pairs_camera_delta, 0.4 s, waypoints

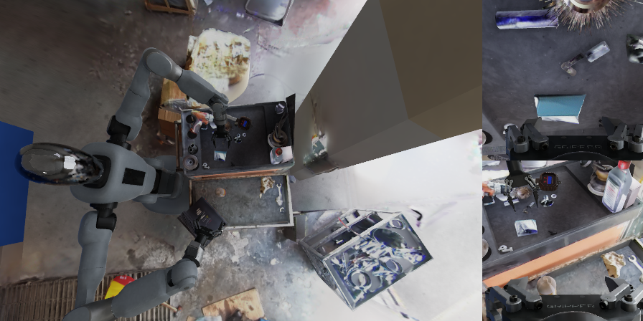R -137 273 1002, 26 -50 82, 93 35 -8, 97. L -119 -83 1295, 0 75 66, 100 3 -4, 79. Camera 1305, 0 -18 -98

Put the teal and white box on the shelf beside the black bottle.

R: position x=+0 y=+0 z=+0 grip=+1 | L: position x=-14 y=-3 z=+3 rotation rx=+1.5 ry=-0.6 rz=+2.4 grip=+1
